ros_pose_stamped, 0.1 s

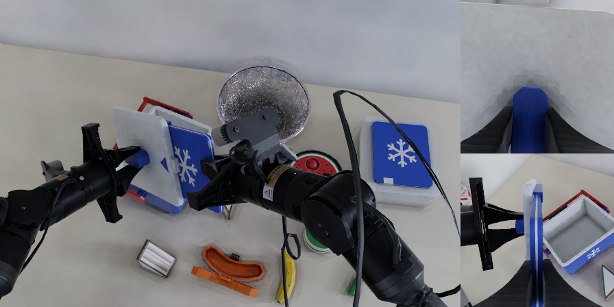R 284 68 380, 40 70 -59, 66 -67 -34, 8. L 328 217 270, 76 -41 -51, 63 26 73, 24. Camera 8 -3 963, 45 7 -89, 16 -99 0
right_pose: {position: {x: 0.2839, y: 0.0680, z: 0.3802}, orientation: {x: -0.850, y: -0.270, z: -0.334, w: 0.306}}
right_gripper: {position: 0.0078}
left_pose: {position: {x: 0.3278, y: 0.2169, z: 0.2698}, orientation: {x: 0.596, y: 0.633, z: 0.127, w: 0.478}}
left_gripper: {position: 0.0239}

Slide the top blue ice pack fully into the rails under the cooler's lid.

right_pose: {position: {x: 0.2955, y: 0.0876, z: 0.3606}, orientation: {x: -0.852, y: -0.266, z: -0.335, w: 0.302}}
right_gripper: {position: 0.0000}
left_pose: {position: {x: 0.3245, y: 0.2102, z: 0.2728}, orientation: {x: 0.602, y: 0.625, z: 0.118, w: 0.483}}
left_gripper: {position: 0.0005}
